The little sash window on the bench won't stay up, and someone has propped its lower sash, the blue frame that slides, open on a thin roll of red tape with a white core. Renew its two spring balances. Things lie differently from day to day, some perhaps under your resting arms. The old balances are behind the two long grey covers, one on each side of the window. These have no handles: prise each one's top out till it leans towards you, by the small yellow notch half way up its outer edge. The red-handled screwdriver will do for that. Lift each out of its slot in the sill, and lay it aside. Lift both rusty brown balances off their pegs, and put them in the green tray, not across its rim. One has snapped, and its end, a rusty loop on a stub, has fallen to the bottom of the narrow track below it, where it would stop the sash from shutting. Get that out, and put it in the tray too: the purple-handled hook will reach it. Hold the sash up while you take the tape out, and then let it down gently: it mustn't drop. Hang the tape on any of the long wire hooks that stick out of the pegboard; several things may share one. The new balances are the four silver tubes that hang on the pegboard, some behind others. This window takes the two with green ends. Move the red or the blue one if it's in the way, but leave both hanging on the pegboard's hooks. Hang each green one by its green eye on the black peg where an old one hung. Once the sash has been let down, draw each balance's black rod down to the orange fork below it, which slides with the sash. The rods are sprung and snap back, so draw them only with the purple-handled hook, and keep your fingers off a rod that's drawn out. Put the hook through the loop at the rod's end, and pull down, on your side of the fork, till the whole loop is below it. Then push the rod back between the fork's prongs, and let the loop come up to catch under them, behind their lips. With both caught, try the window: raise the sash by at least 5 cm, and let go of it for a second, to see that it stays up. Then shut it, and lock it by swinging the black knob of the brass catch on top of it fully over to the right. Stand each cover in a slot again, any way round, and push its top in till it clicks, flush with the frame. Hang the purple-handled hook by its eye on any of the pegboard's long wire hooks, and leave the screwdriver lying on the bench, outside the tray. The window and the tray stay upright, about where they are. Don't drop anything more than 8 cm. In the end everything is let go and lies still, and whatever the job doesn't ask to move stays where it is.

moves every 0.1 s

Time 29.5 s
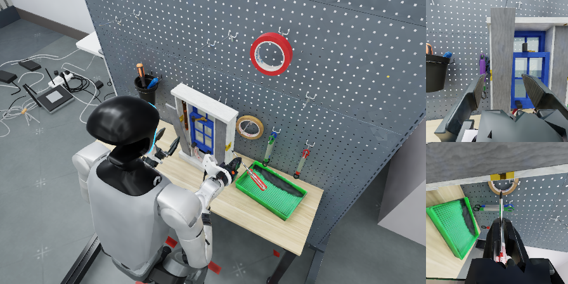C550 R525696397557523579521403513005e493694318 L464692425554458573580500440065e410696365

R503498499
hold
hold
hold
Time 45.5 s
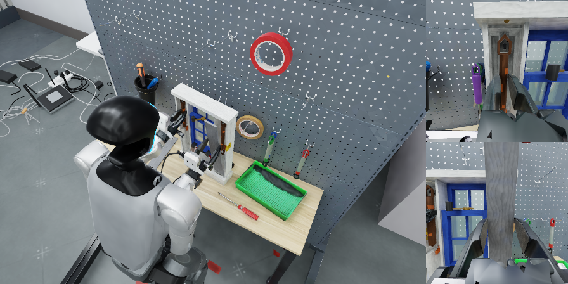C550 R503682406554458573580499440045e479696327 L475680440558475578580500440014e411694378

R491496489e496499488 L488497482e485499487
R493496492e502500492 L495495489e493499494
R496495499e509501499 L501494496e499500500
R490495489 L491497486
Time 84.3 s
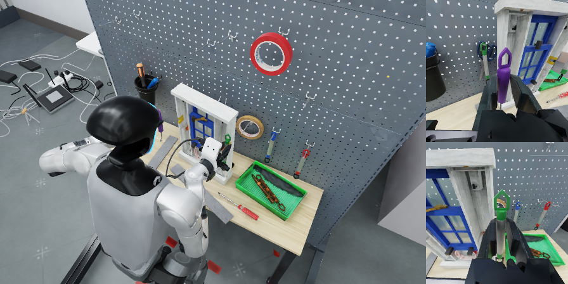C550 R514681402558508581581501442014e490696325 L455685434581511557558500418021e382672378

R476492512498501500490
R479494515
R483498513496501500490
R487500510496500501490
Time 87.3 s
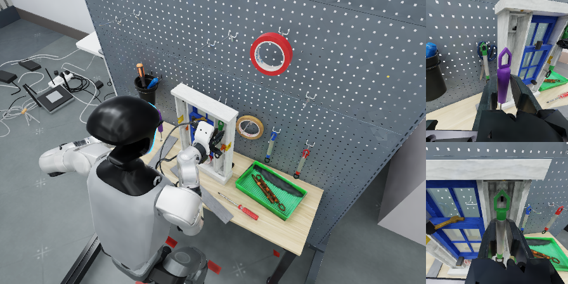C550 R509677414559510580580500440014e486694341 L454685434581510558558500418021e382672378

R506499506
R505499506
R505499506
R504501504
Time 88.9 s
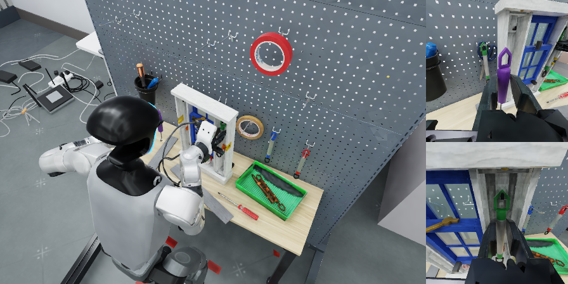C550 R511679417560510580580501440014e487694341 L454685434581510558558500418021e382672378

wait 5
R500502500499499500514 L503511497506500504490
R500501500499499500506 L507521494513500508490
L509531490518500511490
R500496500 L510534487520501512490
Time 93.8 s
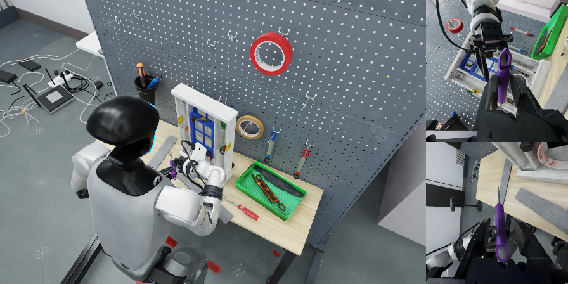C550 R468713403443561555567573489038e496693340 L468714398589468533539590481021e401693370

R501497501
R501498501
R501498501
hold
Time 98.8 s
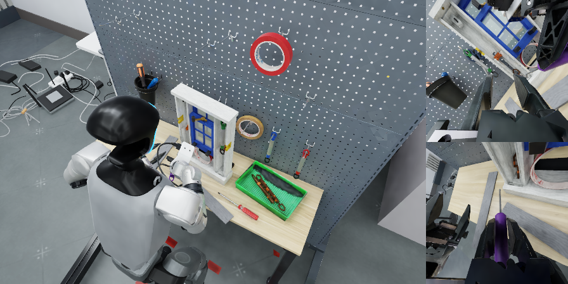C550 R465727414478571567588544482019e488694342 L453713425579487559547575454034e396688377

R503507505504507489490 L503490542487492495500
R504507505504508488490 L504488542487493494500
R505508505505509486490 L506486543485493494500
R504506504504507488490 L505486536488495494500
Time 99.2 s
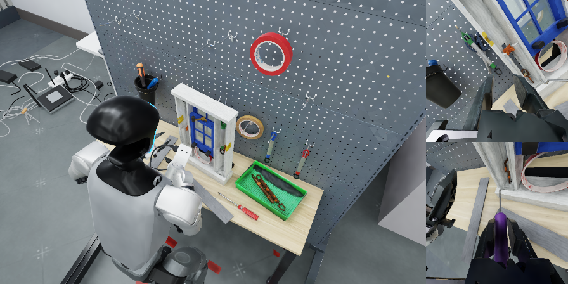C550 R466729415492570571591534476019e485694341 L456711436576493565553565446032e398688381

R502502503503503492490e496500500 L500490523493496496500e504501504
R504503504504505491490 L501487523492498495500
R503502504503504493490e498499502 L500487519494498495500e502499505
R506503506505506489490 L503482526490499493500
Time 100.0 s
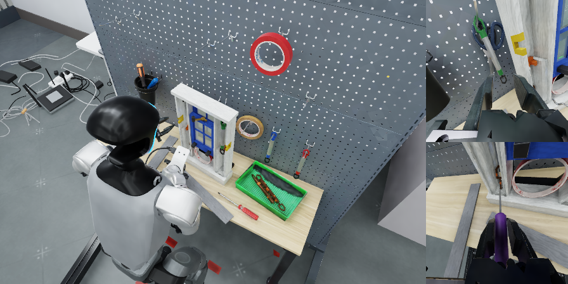C550 R469732417510566575592522469019e483694341 L460704449578501563558537428032e399686387

R498498502 L499476517490504490500
R497497502 L499477515492503490500
R498498502 L500477514492503490500
R499498501 L500475515492503490500
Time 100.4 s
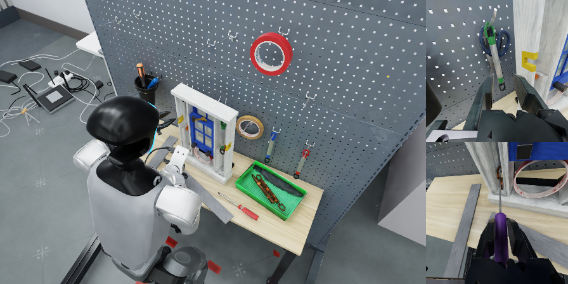C550 R469732417510565575593521469019e483694342 L462698453582501557556518419032e400684390

L498481513495502493500
L499482511497502494500
L499482511497501494500
L498482511497501494500
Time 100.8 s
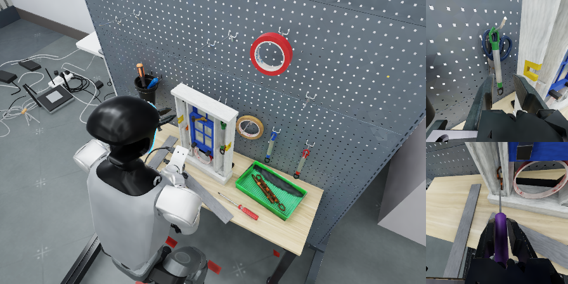C550 R469731417511565575593520469019e483694342 L463696454584501554553508416032e401683392

L498481512497501494500
L499481512497501493500
L498482512497500494500
L497485510499499495500
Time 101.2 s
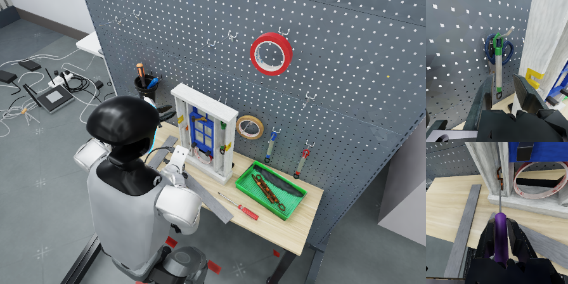C550 R469731417510565575593521469019e483694342 L463693456586499552552501414032e401682393

L497487508501499497500
L496487508502499497500
L497487507502499498500
L496487508502498498500
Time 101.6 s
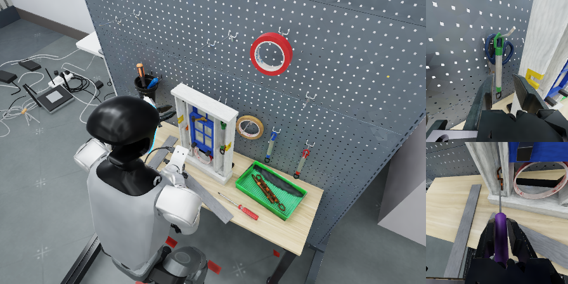C550 R469731417510565575593521469019e483694342 L463693456586500551551499414032e401682393

L497487507502498498500
L498489505502499498500
L499493503
L499497502
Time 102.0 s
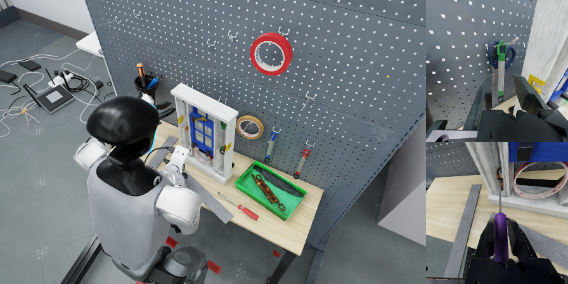C550 R469731417510565575593521469019e483694342 L463690457586497552552500414032e401681394

hold
hold
hold
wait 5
R503501507 L511499506500500500491
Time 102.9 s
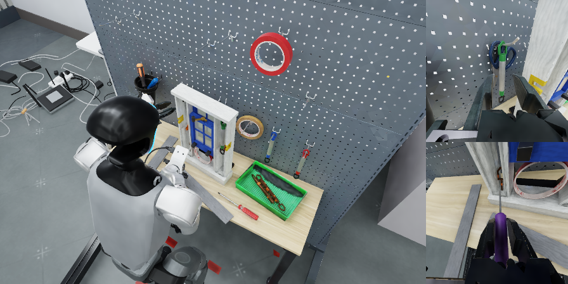C550 R469731417510565575593521469019e483694342 L463690458585497552552500415032e401681394

R505501512501501500490 L519498510500500500491
R507503513 L522502511500500501495
R507504509501502500490 L517509507
R506503508 L514508506
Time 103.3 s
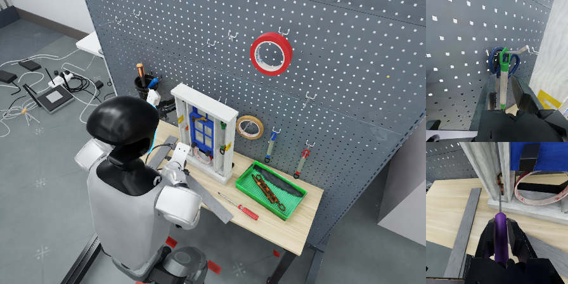C550 R470731421511564576593521470019e483693345 L469688462585495553553499415024e408681398

R503501505e502498504 L509506502e509501503
R503500504 L509505501
R502501503 L510504501
R503503503 L511503503
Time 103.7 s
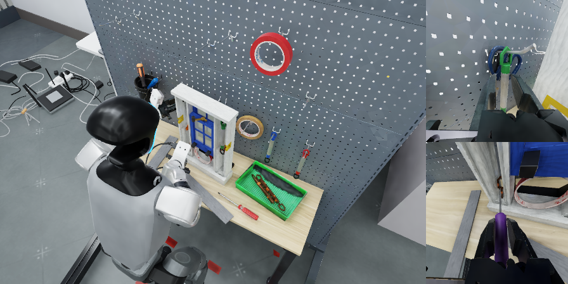C550 R471731423512563577593520469019e483693347 L472688464585495553553499415024e411681399

R503502503 L509504502
R502501502e503499503 L507504500e505500502
R502501504 L505503498
R503501506 L505503497
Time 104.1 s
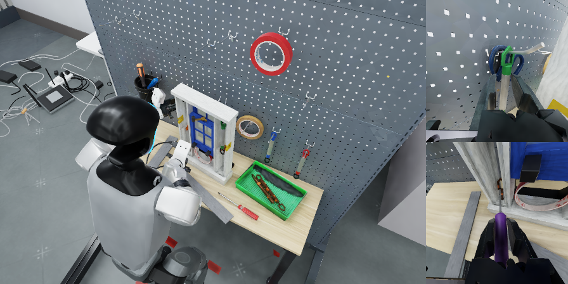C550 R471731424512563577593520469019e484692348 L473689465585496553553499415024e413681400

R504502506 L505502497
R502501504 L504502497500501501476
R501501502 L504502497500501501476
L504501497500501501485
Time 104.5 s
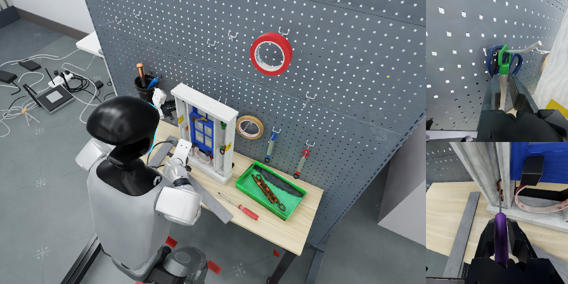C550 R472731425512563576593519469019e484691349 L473689464585496552552500415015e413681400

L502501498500501500485
L502501498500501500486
hold
hold
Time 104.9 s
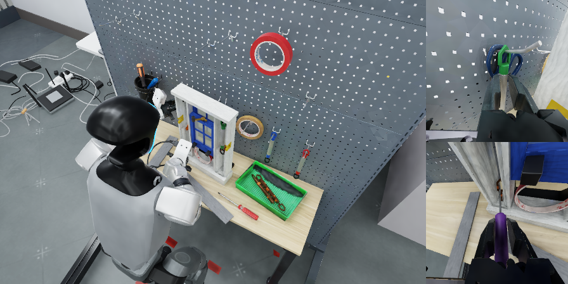C550 R472732425512563576593520469019e484691350 L473689464585496553553500415015e413681400

hold
hold
hold
R502500503 L500497499
R503500506 L500493500
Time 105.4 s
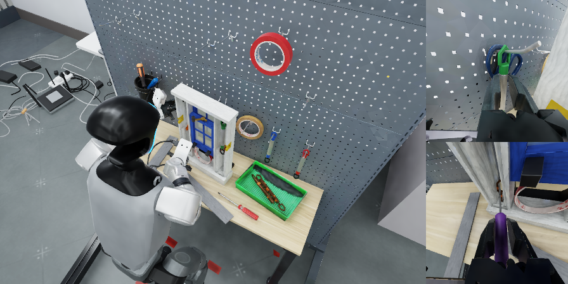C550 R472731426512563577593520469019e484691350 L474689464585496552552500415015e413681399

R504501510 L496491494
R504501511 L490493490
R506502512 L488492486
R506502511 L488489487
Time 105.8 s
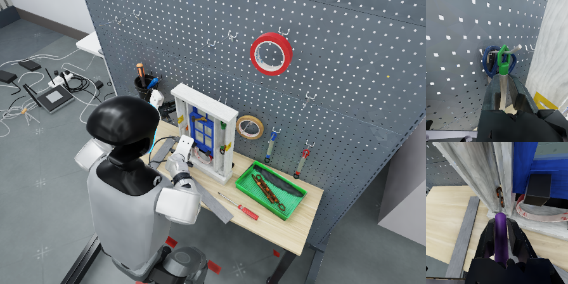C550 R474731431512563577593520469019e484689354 L471688460586498551551501414015e407681397

R504502507 L488489487
R502501503 L487489488
R500496501 L489489490
R500490500 L491491492
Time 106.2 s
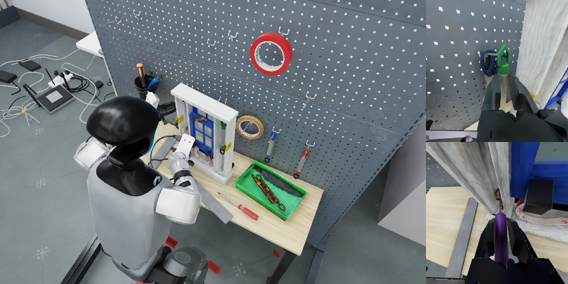C550 R474731432512564576593520468019e484688356 L468686455586498551551501414015e401681394

R500485500 L492493494
R499484500 L491492495
R498486496 L488490493
R496485493 L485490490
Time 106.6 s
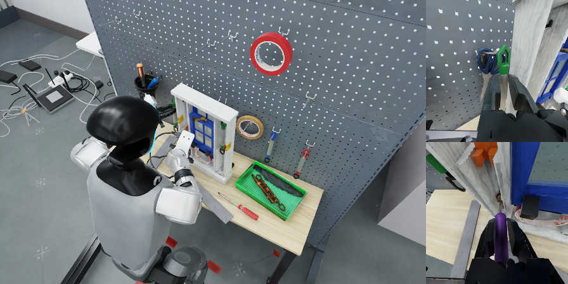C550 R474726431512563576593521468019e485689354 L466686451587499550550501413015e397680391

R494488489 L480487482
R493493487 L476484476501498498490
R492496487 L478481475501498497490
R492497486 L492483473500494498490
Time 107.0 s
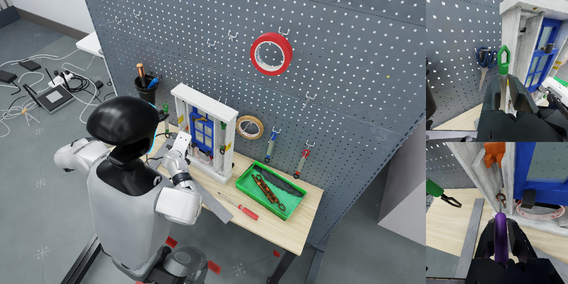C550 R471723428512563576592521468019e484690352 L459685442586501551551500414015e389677385

R495499490e501503493 L499487484499494498490e491497488
R493499488 L507493479498492501490
R494500489 L505498484498492503490
R490498483 L513489482496491505490
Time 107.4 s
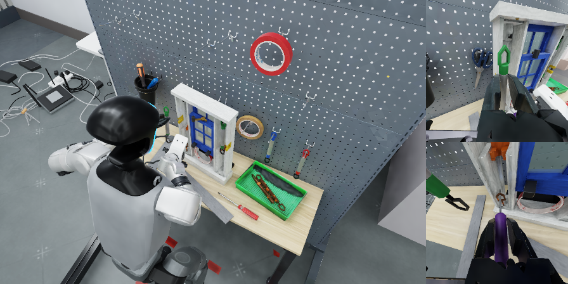C550 R468723423512563576592521468019e484692348 L462682435581503558558498419015e386676382

R488498479 L519479487495490506490
R491498483e499505488 L515483491495493505490e505494516
R492497484 L513487491493493505490
R503499477499499495490 L508496500495494504490
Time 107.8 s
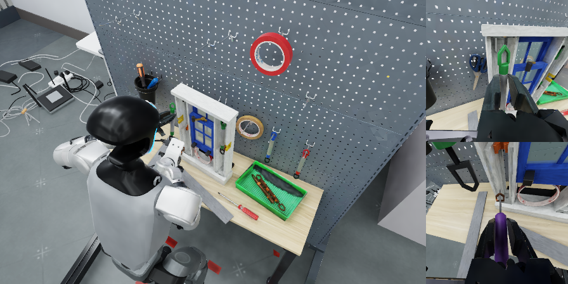C550 R466722417512563576593520468019e484694344 L468675432576508564565498424015e389675387

R511500468499498492490 L509498504497497503490
R522499467499496487490 L503506510497498502490
R526499469499495486490 L502505511498498501490
R526499474499495487490 L501504510
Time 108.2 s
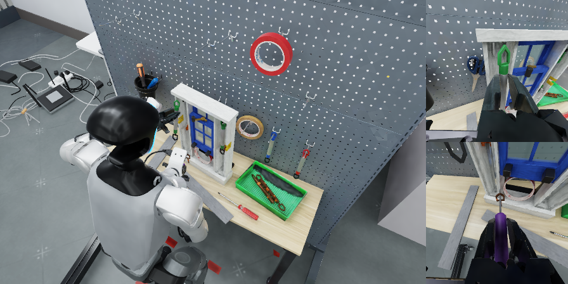C550 R473722407517563576596507472019e490695335 L471675434575511565565498424015e392675391

R527500474499496487490 L500503507
R529500474499497487490 L498502505
R529500475499497487490 L497501503
R530499474499497487490 L497500502
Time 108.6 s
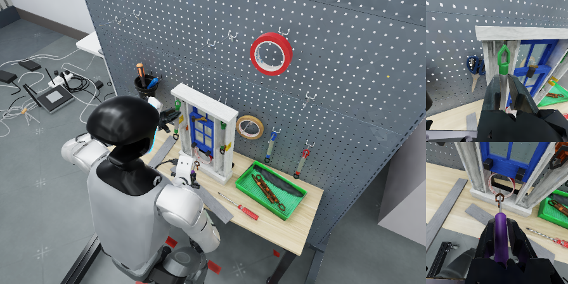C550 R483722398523561576597493476019e498693328 L471675435575511565566498425015e393676391

R531500473499497486490 L497500502
R530500474499497487490 L497500502
R531500475500497486490 L498500502
R531499475500496487490 L498500502
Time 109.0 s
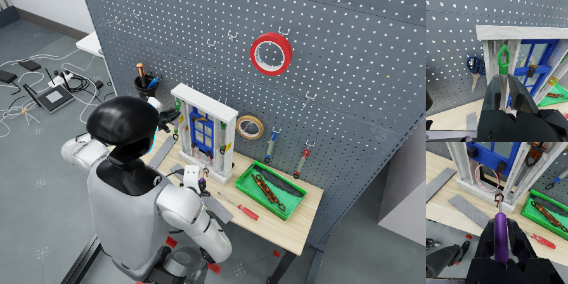C550 R493723390529558576596478481019e506689320 L471675435575511565566497425015e393676391

R530499475500497487490
R531498478500497488490
R534498479500497487490
R534499480500498488490
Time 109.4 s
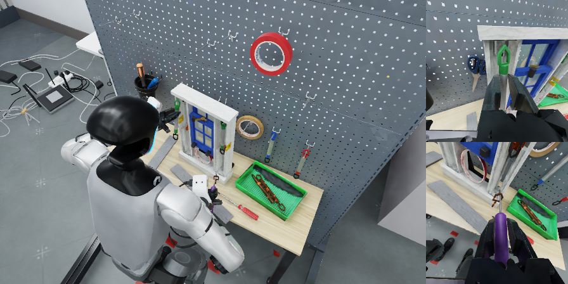C550 R504723382533554577592465486019e512681312 L471675435575511565566497425015e392676391

R536498483500498488490
R540499484500498488490
R539499485500498489490
R540499487500498490490
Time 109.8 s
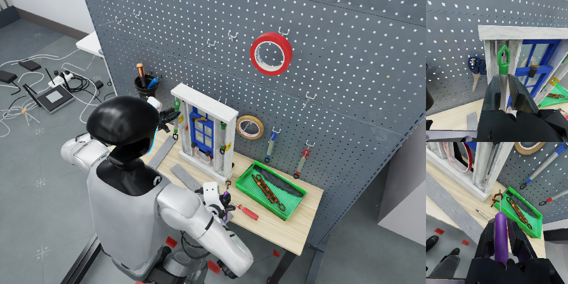C550 R514723377536551578589456488019e516675308 L471675435575511566566497425015e392676391

R542498488500498489490
R542498488499499489490
R543498488500499489490
R544499487499498489490
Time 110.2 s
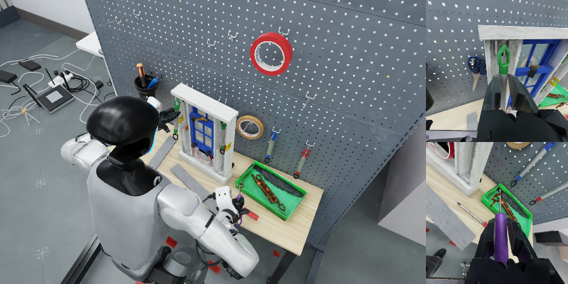C550 R527723374539548579584447490019e519669307 L471675435575511566566497425015e392675391

R544499487499498489490
R544498487499498489490 Le499496503
R546498486499498488490 Le499495503
R545497485498498488490
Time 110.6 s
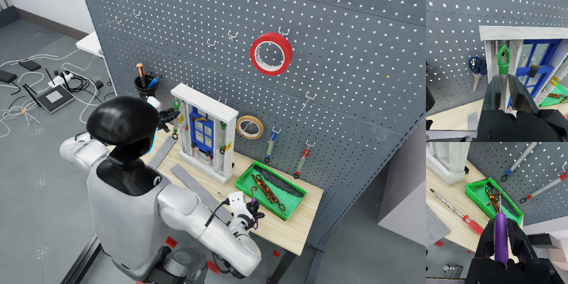C550 R540724371541544580580440492019e520667307 L471675435574512566566498425015e392674392

R547497489498498487490
R549495495498498486490
R538496496498499489490
R532496501498499489490
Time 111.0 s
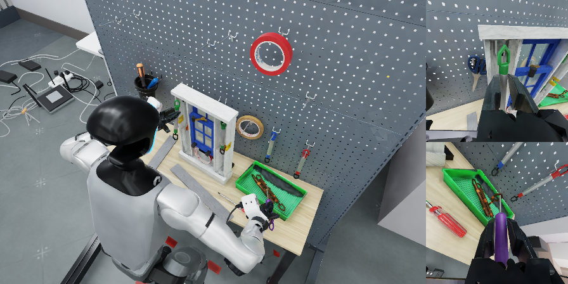C550 R551724371543540581573432495019e520669309 L471675435575511566566497425015e392674392

R528496507498499489490
R529496510498499489490
R525497506497500490490
R521498503497501492490
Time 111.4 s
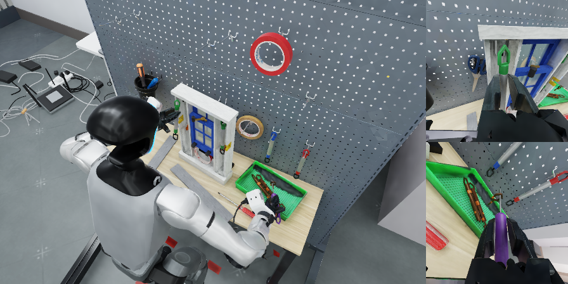C550 R557724377543536583567426497019e520672314 L471675435575511566566497425015e392674392

R518498502497501493490
R517497501497501493490
R516497500498501494490
R515497499498502494490
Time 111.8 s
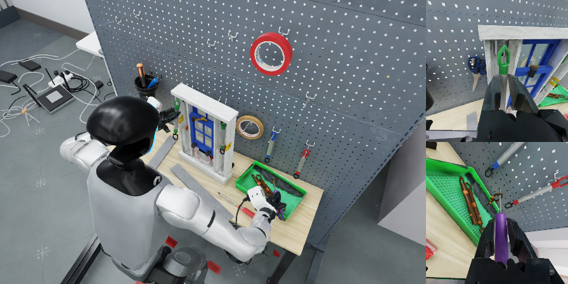C550 R559724380544535583564424498019e521674317 L471675435575511566566497425015e392674392

R515497499498502494490
R515496499498501494490
R515497497498502495490
R513497494498502496490
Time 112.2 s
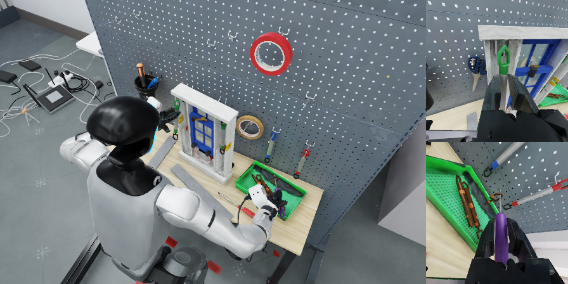C550 R560724382544534583562422499019e520675319 L471675435575511566566497425015e392674392

R511496493499502497490
R511496493499502497490
R511496493499502497490
R511496493499502497490
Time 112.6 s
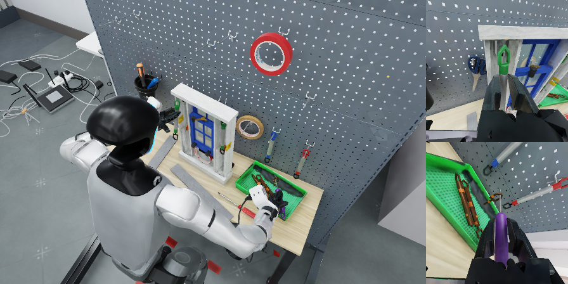C550 R561724381545534583562421499019e520675319 L471675435575511566566497425015e392674392

R509496495499502497490
R506497496
R504498497
R502499498
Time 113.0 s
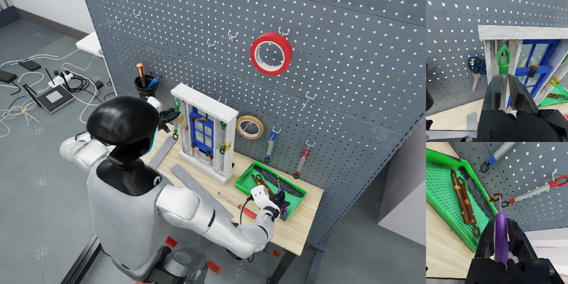C550 R563723380546534582560420499019e521675319 L471675435575511566566497425015e392674392

hold
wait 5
R500500500490493483490 L501501498499504500490
R500500500480486466490 L502503497498508501490
R498502501472480454490 L505502501498507500490
